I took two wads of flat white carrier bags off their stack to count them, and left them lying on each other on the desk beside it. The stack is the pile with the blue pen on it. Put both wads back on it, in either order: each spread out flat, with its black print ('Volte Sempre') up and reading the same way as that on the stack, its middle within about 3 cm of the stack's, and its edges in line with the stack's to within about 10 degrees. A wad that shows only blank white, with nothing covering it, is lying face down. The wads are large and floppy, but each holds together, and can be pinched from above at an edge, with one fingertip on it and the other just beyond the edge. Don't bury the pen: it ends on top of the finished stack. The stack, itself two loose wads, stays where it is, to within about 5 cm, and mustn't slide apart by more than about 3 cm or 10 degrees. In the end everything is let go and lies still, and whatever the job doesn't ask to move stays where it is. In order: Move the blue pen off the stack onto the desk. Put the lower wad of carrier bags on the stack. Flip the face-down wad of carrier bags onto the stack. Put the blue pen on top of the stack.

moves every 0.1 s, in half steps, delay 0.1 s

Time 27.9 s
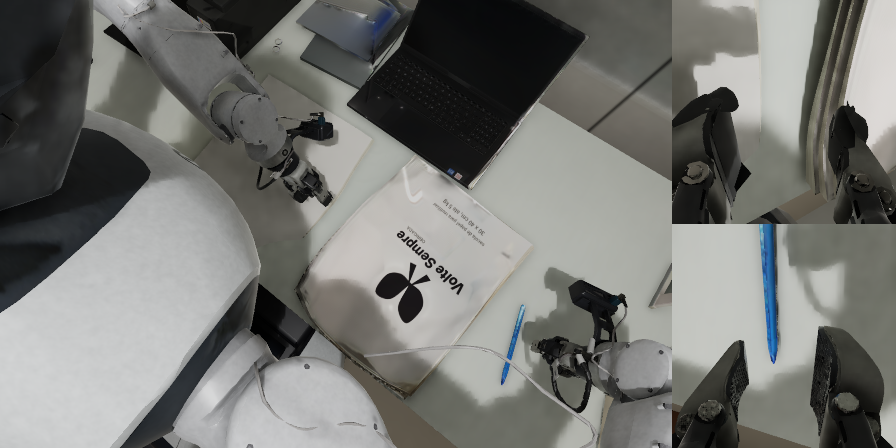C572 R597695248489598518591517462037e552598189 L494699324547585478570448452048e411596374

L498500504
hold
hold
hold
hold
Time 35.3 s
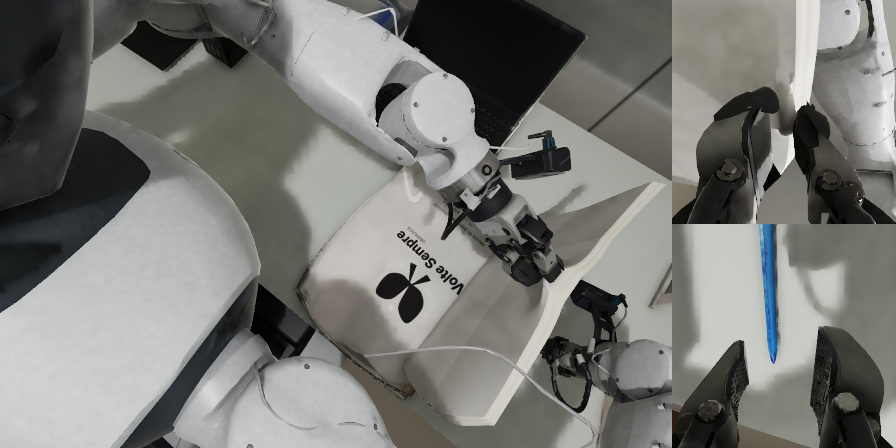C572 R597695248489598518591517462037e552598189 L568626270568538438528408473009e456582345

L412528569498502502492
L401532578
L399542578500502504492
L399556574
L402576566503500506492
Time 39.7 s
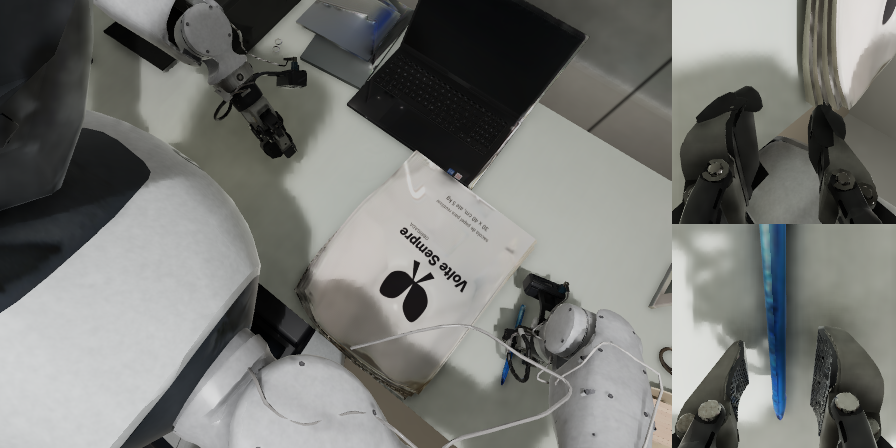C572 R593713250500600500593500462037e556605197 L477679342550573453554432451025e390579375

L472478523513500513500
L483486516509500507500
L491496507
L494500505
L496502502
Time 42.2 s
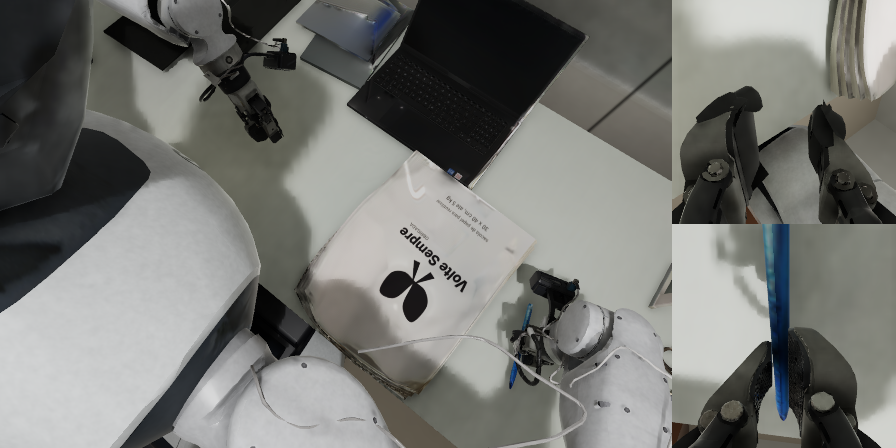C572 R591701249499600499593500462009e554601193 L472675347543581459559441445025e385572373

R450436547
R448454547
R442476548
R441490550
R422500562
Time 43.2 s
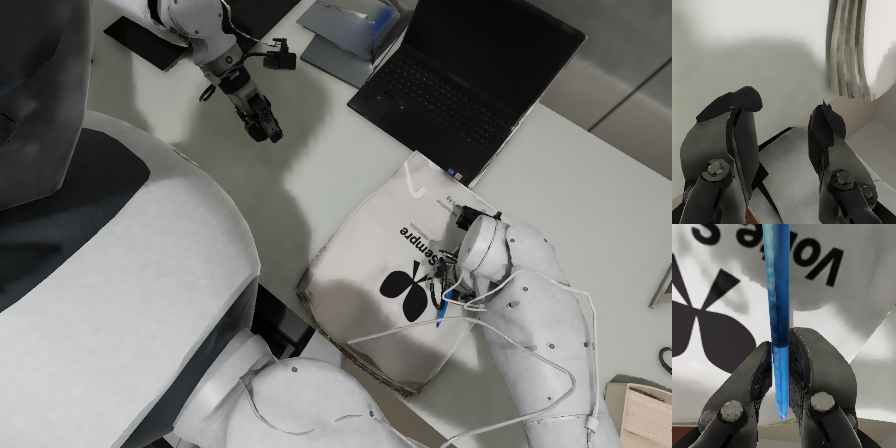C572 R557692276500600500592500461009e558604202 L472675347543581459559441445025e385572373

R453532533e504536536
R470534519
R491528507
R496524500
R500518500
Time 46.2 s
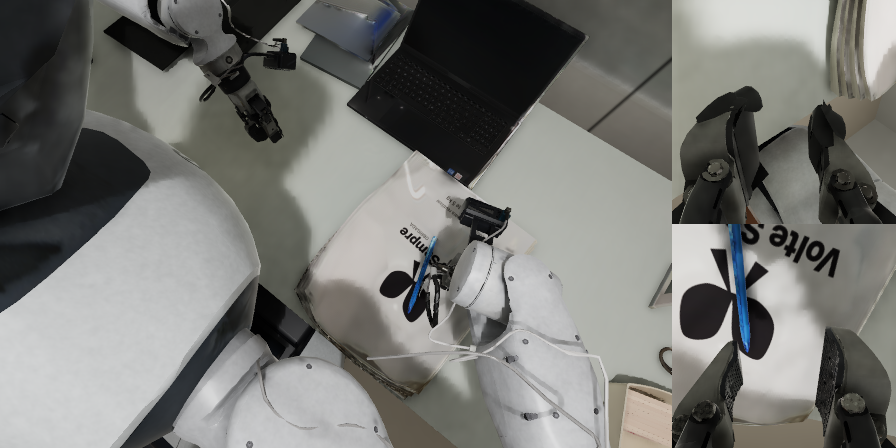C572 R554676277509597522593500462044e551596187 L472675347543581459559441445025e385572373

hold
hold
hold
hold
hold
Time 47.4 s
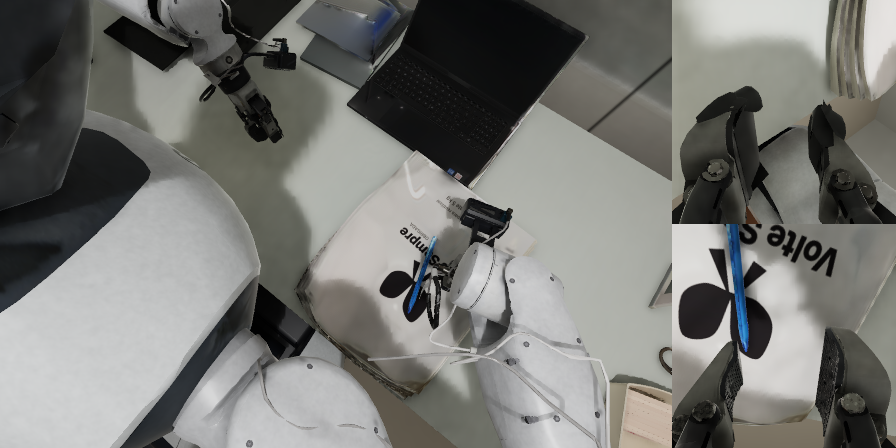C572 R554675277509597522593500462044e551596187 L472675347543581459559441445025e385572373

done
